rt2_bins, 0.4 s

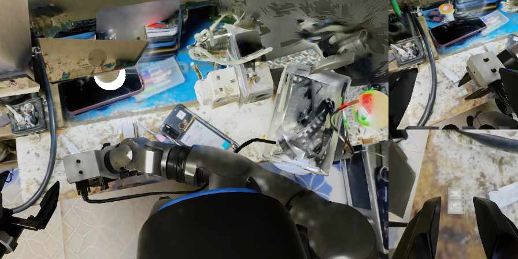R 176 237 10, -9 76 -65, 99 11 -1, 31. L 163 273 181, 76 -32 -56, -36 -93 4, 82. Camera 107 17 707, 18 -3 -98, -17 -98 0

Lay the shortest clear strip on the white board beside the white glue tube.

0 128 127 131 128 128 128 159 128 128 128 128 128 128 0
